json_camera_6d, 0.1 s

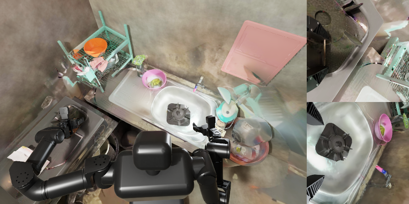R 324 134 1256, -24 -37 90, 95 -26 15, 94. L -537 125 1262, -7 -16 99, 99 -13 5, 56. Camera 1444, -2 -48 -88
{"right": {"position": [0.324, 0.134, 1.256], "rotation": [-0.184, -0.893, -0.411, 0.953, -0.264, 0.146], "gripper": 0.094}, "left": {"position": [-0.537, 0.125, 1.262], "rotation": [-0.118, -0.979, -0.164, 0.991, -0.127, 0.046], "gripper": 0.056}}

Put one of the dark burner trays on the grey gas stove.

{"right": {"position": [0.324, 0.134, 1.256], "rotation": [-0.184, -0.893, -0.411, 0.953, -0.264, 0.146], "gripper": 0.094}, "left": {"position": [-0.548, 0.143, 1.279], "rotation": [-0.130, -0.979, -0.154, 0.989, -0.140, 0.055], "gripper": 0.022}}
